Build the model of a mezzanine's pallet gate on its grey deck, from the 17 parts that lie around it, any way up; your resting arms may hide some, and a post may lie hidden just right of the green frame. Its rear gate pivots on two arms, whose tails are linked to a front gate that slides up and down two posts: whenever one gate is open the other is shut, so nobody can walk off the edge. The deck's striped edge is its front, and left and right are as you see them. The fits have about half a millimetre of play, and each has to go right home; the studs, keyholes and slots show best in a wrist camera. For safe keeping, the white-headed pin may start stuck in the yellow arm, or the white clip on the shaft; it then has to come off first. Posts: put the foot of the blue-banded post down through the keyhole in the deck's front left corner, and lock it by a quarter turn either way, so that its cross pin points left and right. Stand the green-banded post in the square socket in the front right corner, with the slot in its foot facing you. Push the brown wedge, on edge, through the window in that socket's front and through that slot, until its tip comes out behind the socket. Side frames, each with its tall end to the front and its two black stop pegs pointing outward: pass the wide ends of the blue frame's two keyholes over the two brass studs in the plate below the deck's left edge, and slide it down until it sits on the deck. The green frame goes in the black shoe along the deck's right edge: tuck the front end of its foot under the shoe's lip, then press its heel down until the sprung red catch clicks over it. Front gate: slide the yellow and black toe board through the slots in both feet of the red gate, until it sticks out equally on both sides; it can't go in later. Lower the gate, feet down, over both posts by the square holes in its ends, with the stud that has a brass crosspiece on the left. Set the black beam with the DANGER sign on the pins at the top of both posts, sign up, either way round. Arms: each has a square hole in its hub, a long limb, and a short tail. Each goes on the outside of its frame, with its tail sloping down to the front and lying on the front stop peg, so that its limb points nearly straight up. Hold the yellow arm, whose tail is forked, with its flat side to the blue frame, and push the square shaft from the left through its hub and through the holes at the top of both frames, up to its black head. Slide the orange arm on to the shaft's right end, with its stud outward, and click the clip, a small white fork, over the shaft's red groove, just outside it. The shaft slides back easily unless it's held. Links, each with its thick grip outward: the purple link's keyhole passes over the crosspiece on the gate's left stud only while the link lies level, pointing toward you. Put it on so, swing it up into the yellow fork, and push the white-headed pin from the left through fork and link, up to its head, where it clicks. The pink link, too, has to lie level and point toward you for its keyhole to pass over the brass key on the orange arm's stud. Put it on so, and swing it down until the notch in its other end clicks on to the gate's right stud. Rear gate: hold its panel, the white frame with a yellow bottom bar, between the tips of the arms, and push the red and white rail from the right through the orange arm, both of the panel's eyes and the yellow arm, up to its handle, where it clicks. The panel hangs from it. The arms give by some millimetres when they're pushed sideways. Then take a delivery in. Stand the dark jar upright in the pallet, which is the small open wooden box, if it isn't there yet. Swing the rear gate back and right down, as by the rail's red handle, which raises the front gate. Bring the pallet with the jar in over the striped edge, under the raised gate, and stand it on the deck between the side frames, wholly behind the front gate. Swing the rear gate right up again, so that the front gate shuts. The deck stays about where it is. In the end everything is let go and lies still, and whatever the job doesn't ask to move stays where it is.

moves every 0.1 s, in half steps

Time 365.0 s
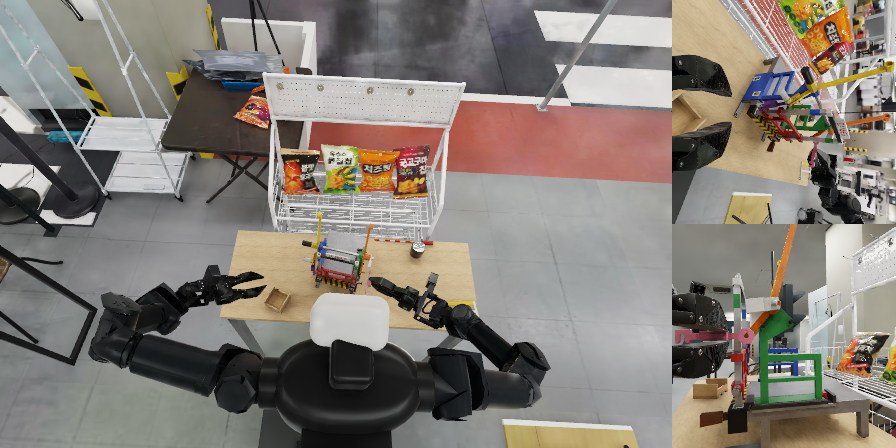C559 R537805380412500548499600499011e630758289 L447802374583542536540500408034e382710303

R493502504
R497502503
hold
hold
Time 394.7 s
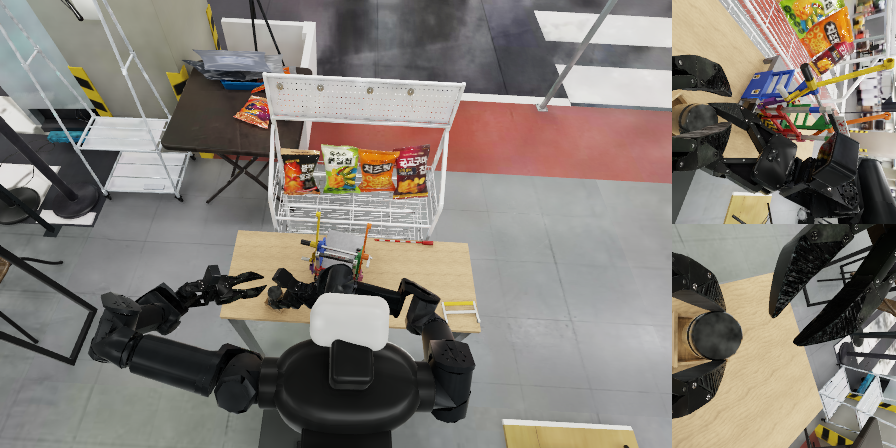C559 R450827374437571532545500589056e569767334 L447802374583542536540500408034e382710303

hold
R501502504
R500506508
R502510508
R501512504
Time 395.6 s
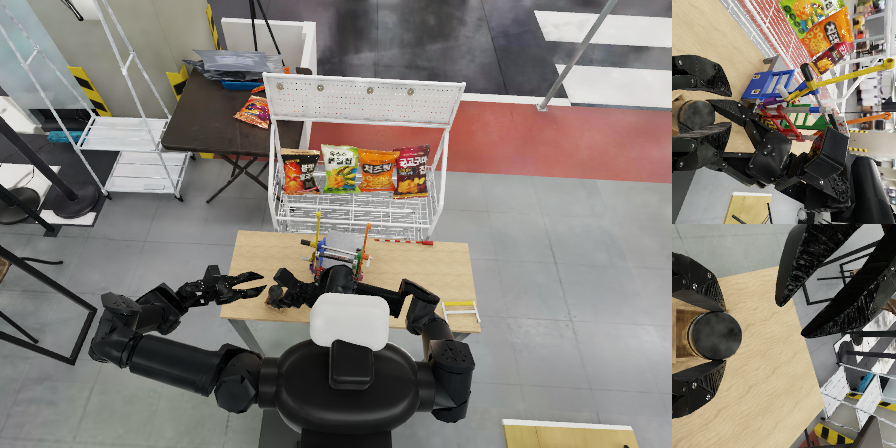C559 R450830375437571532545500589056e569767334 L447802374583542536540500408034e382710303

R499516496e497492507
R502516502
R502516502
R502514500
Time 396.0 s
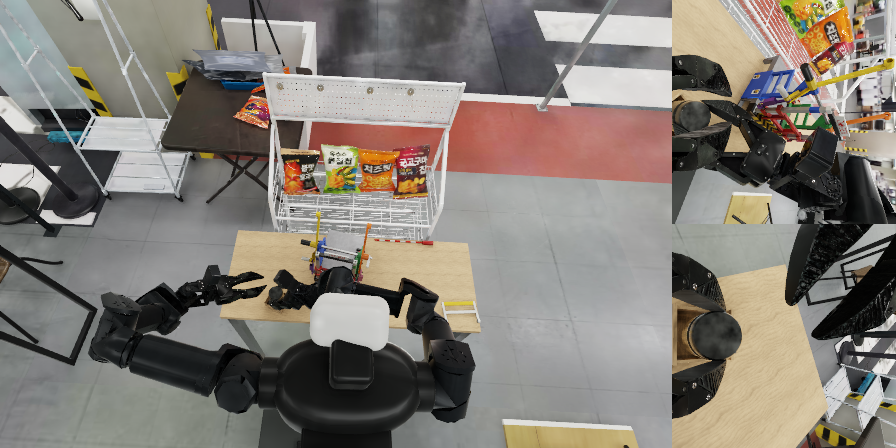C559 R450832376437571532545499589056e569766335 L447802374583542536540500408034e382710303

R500514498
R499516496
R499516494
R499514494
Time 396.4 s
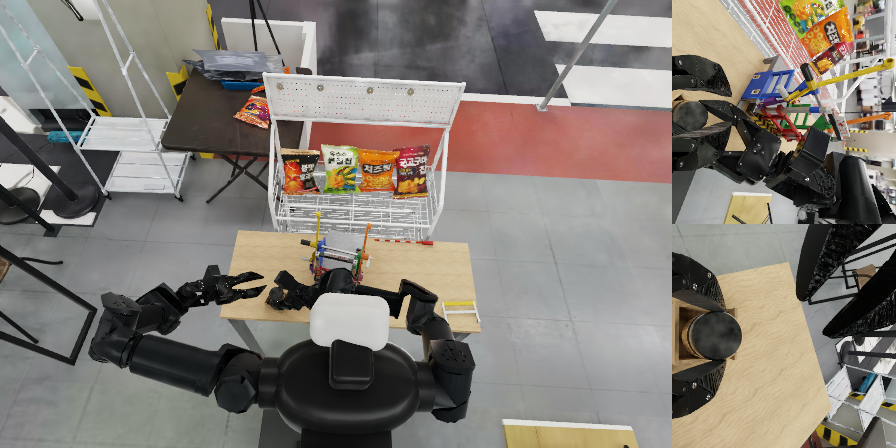C559 R451835376437571532545499589056e569767334 L447802374583542536540500408034e382710303

R497512497
R497512497
R497512495
R499508494
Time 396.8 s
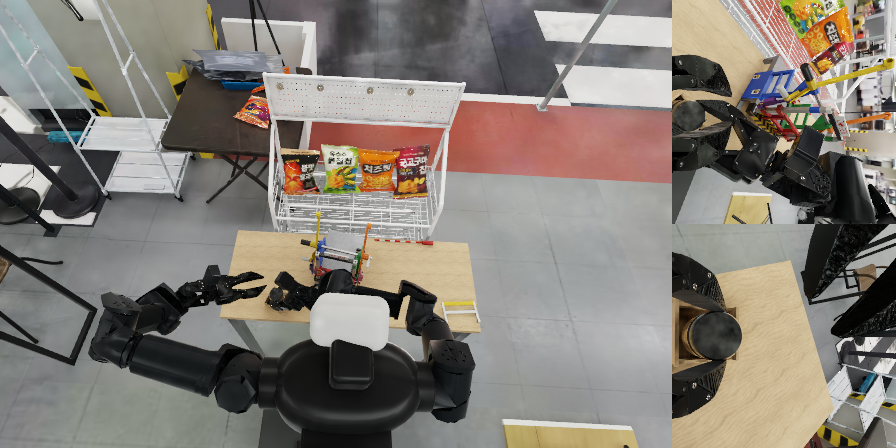C559 R450837376437571532545499589056e568767334 L447802374583542536540500408034e382710303

R499504494e499494504
R499504494e499494506
R500500500
R500500500
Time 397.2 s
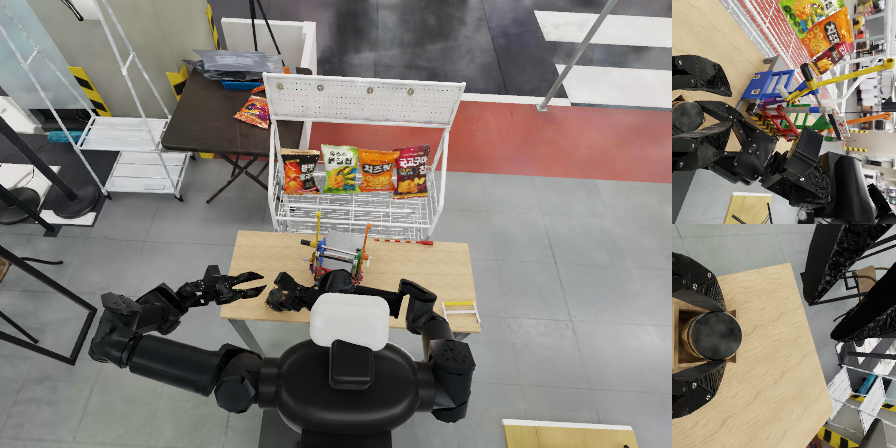C559 R450837375437571532545500589056e568766335 L447802374583542536540500408034e382710303

hold
hold
hold
R500502498500500500515
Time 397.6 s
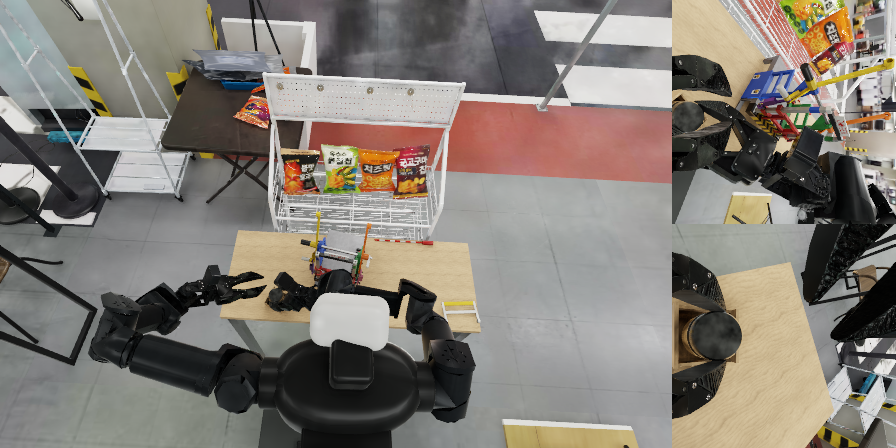C559 R450837375437571532545499589056e568766335 L447802374583542536540500408034e382710303

R500500498500500500515
R500500498500500500513
R500502498500500500507
hold
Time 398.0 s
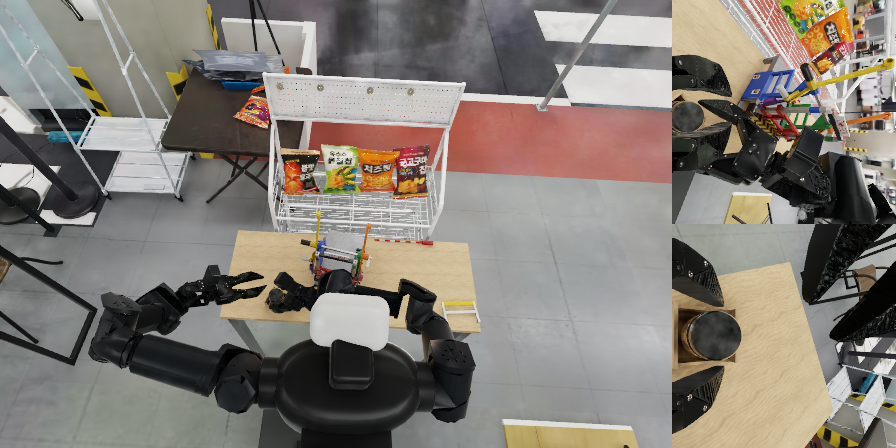C559 R450837375437571532545499589069e568766335 L447802374583542536540500408034e382710303

hold
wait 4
R509492494
R518482490
R535464484
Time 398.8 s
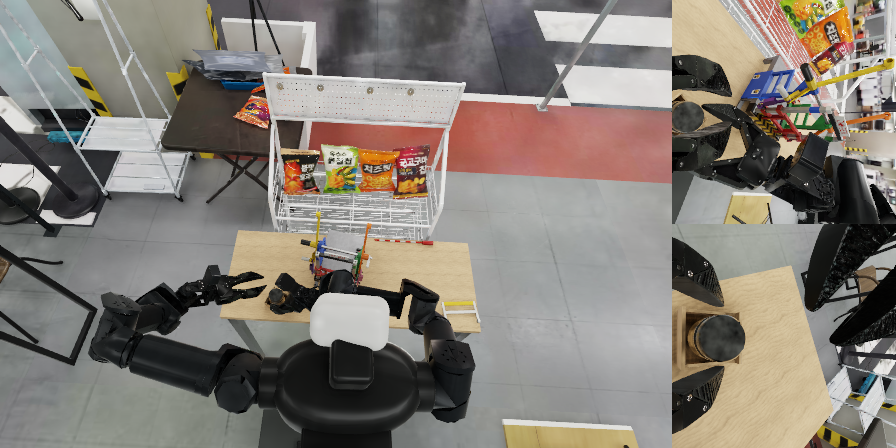C559 R452834373437571532545499589070e572766335 L447802374583542536540500408034e382710303

R545448482
R557462489
R567484499
R576500501
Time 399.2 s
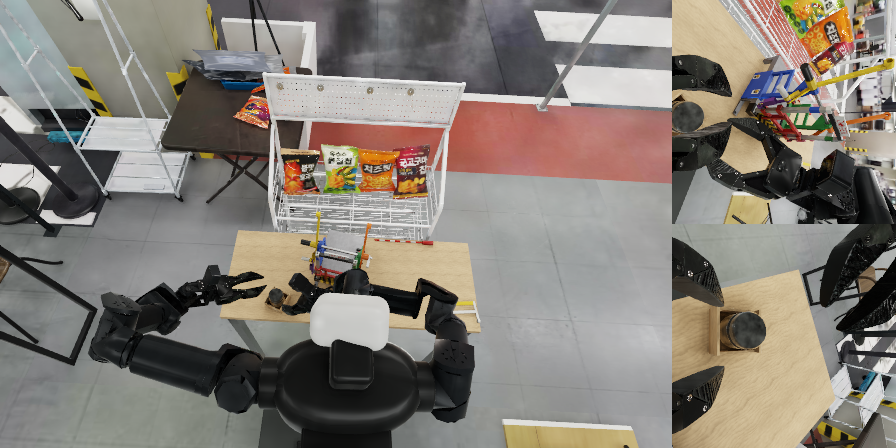C559 R465829371437571532545499589070e584765334 L447802374583542536540500408034e382710303

R547498499
R547498498
R561498496
R580504500
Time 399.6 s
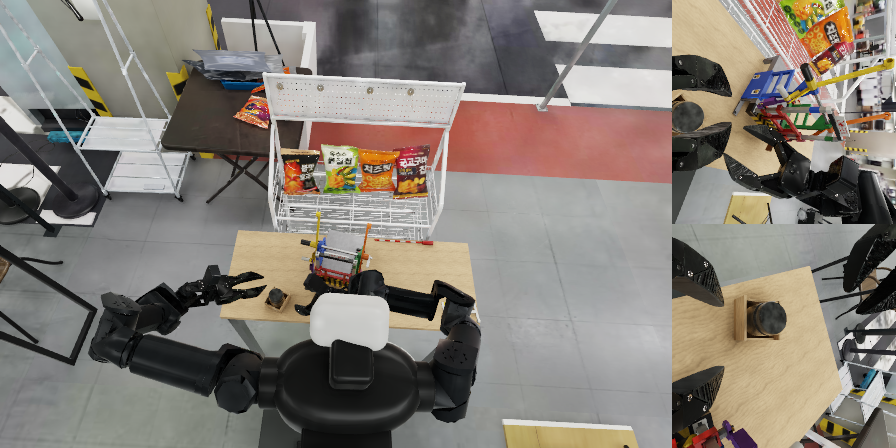C559 R476829371437571532545499589070e595763331 L447802374583542536540500408034e382710303

R549500497
R546500496
R558500493
R580504498
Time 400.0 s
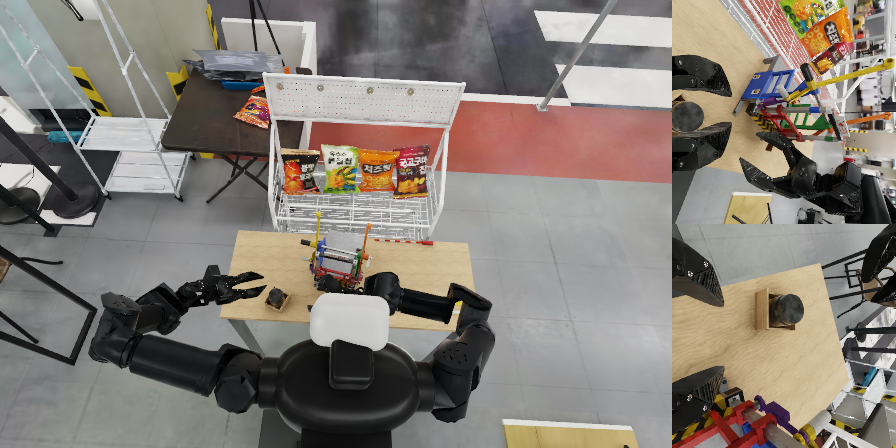C559 R488829371437570532545499589070e605760327 L447802374583542536540500408034e382710303

R551502497
R549500497
R560500494
R578504499
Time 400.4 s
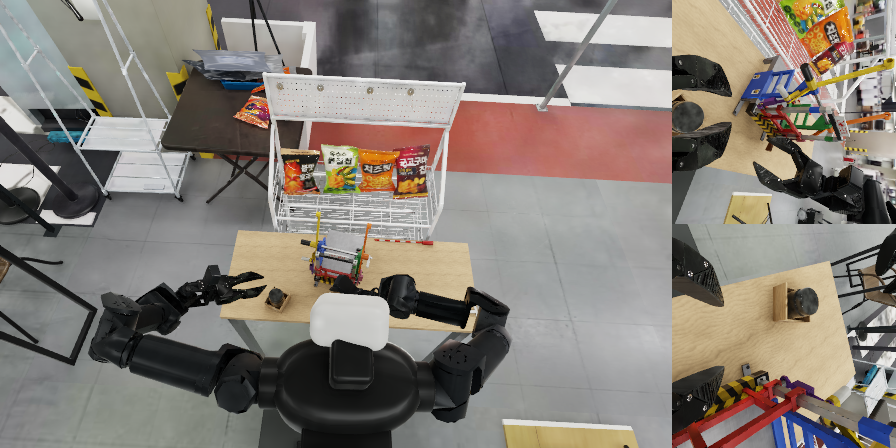C559 R498829370437570532545499589070e614756323 L447802374583542536540500408034e382710303

R548502495
R548502495
R560500494
R580506498
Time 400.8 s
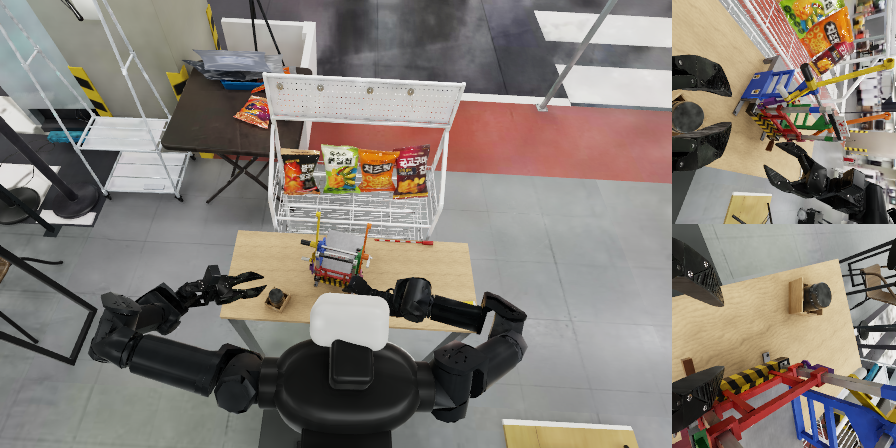C559 R509829370437570532545499589070e622751318 L447802374583542536540500408034e382710303

R549502497
R550502495498498498500
R560500494498494498500
R580504500499496496500
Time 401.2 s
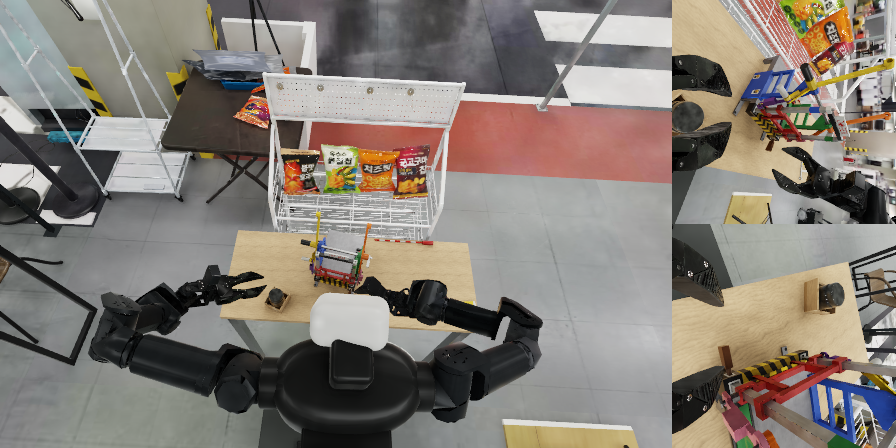C559 R521830368436571530542500591070e629746312 L447802374583542536540500408034e382710303

R550500503
R552500503499498496500
R564498500499494496500
R581502504499494496500
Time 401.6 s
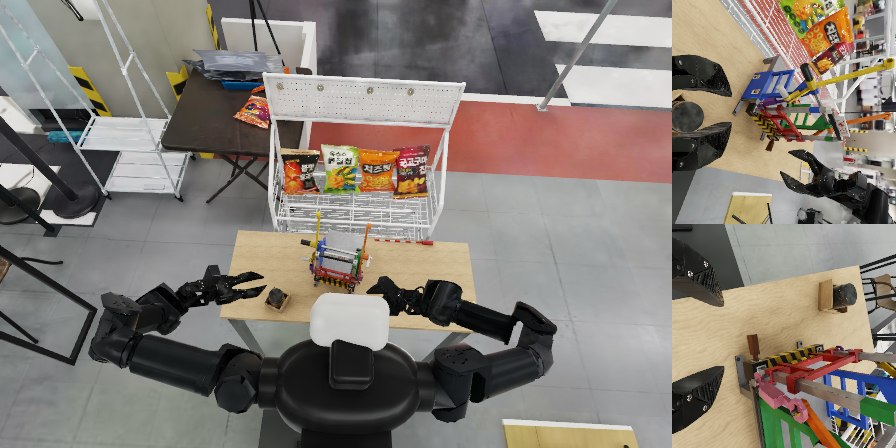C559 R534830367436573526538500592070e634740306 L447802374583542536540500408034e382710303

R552502503
R554502504499498496500
R563498498499494496500
R583502504499494494500
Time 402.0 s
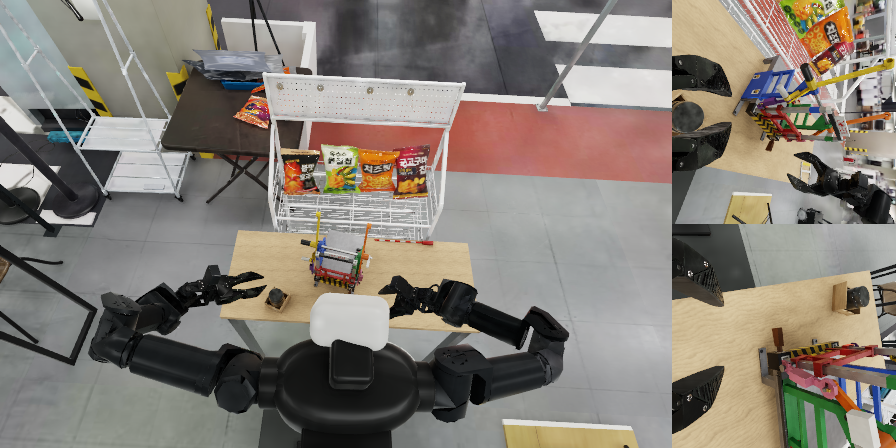C559 R544830367437574523535501594070e637736301 L447802374583542536540500408034e382710303

R552502504
R553502506501498496500
R564500500499494496500
R584502501499494494500
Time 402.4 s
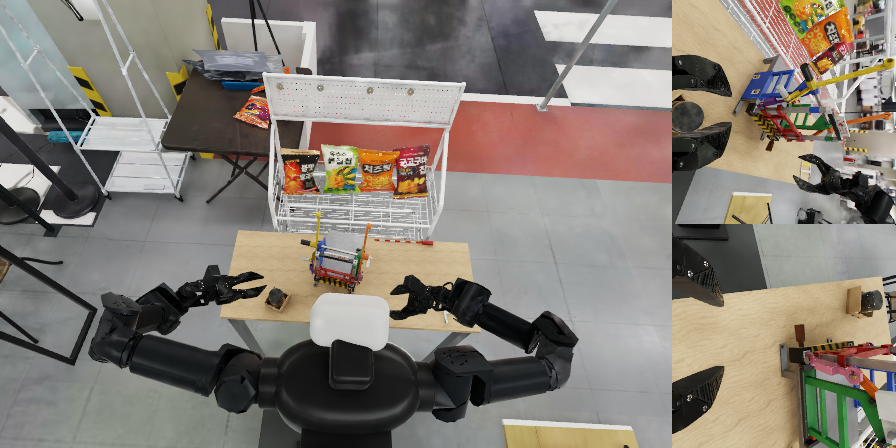C559 R557831366437576519530501595070e639732297 L447802374583542536540500408034e382710303

R554500504
R554502504499498496500
R564500500497492497500
R583502504499494494500
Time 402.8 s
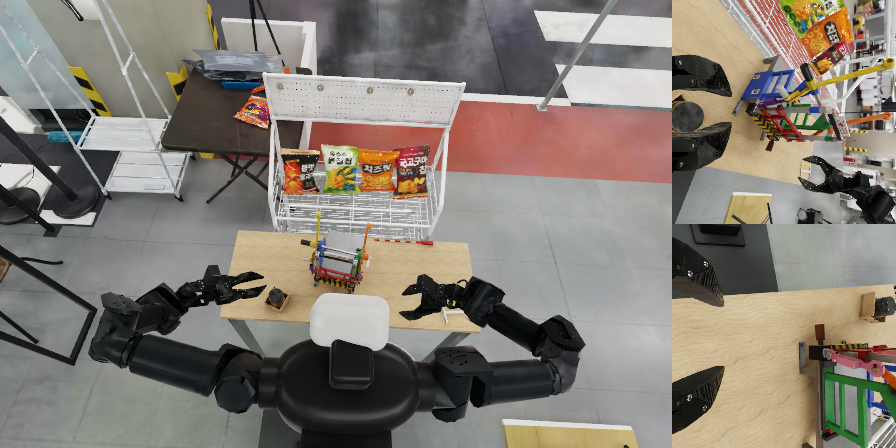C559 R569831366438577515525502597070e641729294 L447802374583542536540500408034e382710303

R555500506
R554502502499496496500
R566500499499490496500
R583502504499492494500
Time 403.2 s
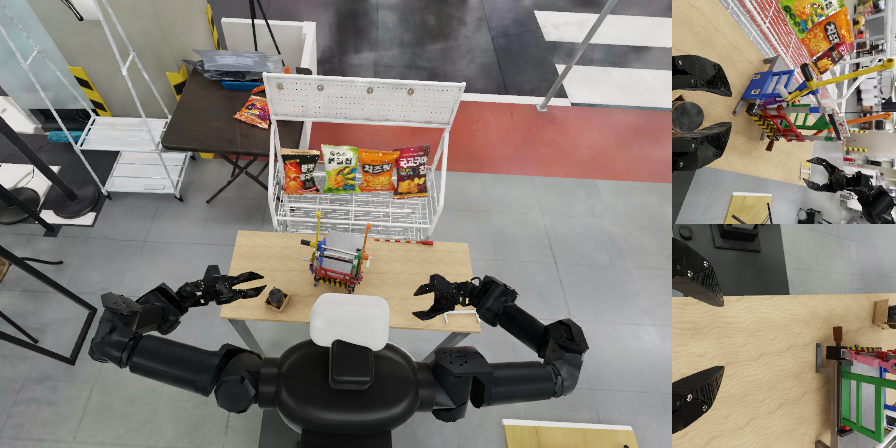C559 R578831365439578511520502598070e641728293 L447802374583542536540500408034e382710303

R557500506
R554500504499496494500
R566500499499492494500
R581500504499492494500
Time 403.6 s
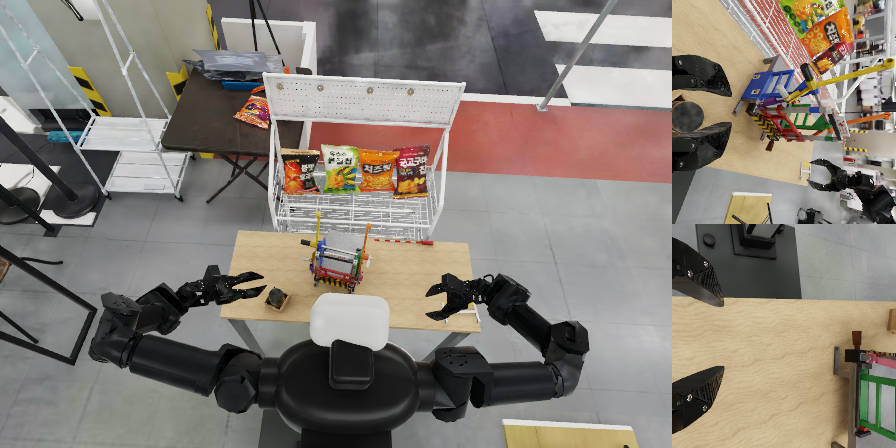C559 R592832364441581505514503599070e641728293 L447802374583542536540500408034e382710303

R555500506499494496500
R553500508499494494500
R560498503499488494500
R579498506498488492500
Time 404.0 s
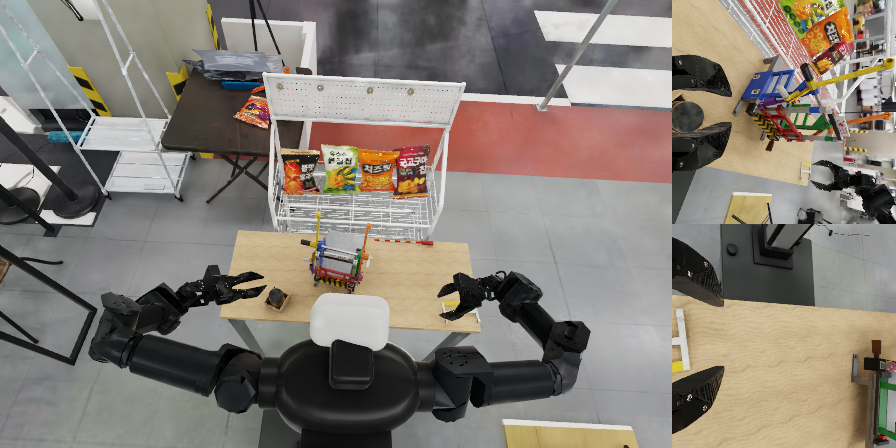C559 R604832363444583499506505600070e641729295 L447802374583542536540500408034e382710303

R553500508499494494500
R551500509501494496500
R560500503499488494500
R569500505498490492500
